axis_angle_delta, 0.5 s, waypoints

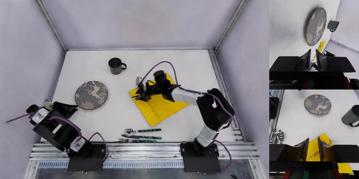R 293 29 106, 8 91 -41, 100 -7 5, 35. L 226 392 86, 73 -33 -60, 54 -26 80, 20. Camera -169 26 956, 51 2 -86, 0 -100 -2

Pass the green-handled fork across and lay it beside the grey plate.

right position: -14.5 -2.8 -0.8; rotation: -0.99 0.17 -0.01 12.0; gripper: 3.0
left position: 0.0 0.0 0.0; gripper: 2.0
